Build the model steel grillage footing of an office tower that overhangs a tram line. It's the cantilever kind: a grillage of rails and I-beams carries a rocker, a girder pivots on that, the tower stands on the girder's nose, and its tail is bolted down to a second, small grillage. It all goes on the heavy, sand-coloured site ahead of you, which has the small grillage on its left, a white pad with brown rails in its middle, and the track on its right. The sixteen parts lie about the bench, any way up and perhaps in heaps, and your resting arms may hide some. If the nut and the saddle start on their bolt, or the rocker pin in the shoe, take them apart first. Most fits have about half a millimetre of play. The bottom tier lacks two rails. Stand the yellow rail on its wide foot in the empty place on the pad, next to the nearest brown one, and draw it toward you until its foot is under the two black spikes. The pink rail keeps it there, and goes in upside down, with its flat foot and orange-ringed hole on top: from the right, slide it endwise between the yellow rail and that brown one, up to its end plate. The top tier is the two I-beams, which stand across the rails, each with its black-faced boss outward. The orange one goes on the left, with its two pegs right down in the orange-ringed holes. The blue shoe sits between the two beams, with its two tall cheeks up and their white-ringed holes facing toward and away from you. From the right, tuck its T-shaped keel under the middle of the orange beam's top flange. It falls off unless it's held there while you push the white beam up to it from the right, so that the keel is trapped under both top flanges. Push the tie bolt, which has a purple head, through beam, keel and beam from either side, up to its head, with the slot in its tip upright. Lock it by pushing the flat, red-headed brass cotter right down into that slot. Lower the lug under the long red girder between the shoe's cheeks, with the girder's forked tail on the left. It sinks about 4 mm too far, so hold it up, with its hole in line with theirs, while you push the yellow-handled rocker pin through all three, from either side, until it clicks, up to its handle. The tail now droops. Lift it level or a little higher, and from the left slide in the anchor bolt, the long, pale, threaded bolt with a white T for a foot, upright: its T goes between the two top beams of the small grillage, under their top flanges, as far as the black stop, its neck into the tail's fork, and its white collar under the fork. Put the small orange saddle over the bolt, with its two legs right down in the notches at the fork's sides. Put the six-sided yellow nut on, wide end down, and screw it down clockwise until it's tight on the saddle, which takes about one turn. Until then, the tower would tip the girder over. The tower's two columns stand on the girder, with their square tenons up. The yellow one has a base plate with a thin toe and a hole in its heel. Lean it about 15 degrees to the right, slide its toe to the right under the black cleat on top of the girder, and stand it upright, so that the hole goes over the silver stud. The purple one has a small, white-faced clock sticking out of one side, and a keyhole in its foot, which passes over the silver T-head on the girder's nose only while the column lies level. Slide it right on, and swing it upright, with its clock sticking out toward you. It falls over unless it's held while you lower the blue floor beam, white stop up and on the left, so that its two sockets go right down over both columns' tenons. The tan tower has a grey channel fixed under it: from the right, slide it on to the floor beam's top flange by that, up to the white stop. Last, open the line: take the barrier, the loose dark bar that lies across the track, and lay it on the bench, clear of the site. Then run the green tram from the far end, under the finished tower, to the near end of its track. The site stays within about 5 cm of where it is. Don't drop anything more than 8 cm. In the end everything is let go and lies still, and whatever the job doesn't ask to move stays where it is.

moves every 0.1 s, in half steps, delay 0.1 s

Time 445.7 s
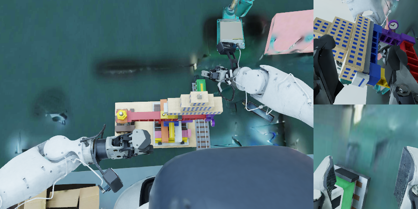C575 R548751353447573543585549521059e607650274 L495686274599491509512593464043e387645223

R502496504
R502496504
R502496504
R502496504
R502496502
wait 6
R499502492
R499504486
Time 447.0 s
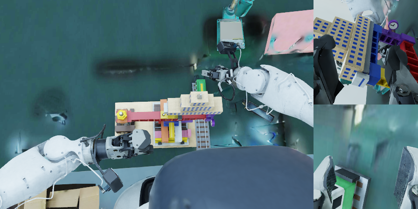C575 R548750353447573543585549521059e608650274 L495686274599491509512593464043e387645223

R500504480
R502506478
R503504472
R502504466
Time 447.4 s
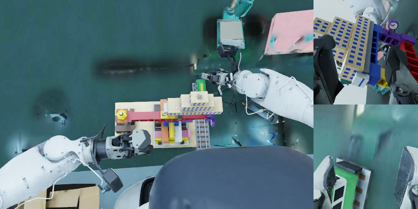C575 R548750349447573544585549521059e611649272 L495686274599491509512593464043e387645223

R501504452
R503504438
R503504434
R503504434
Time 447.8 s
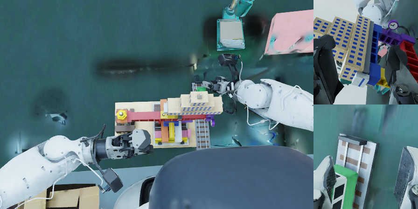C575 R548750340447573544585549521059e616647269 L495686274599491509512593464043e387645223

R501504436e536504468
R501504436e536508466
R501504436
R499504434
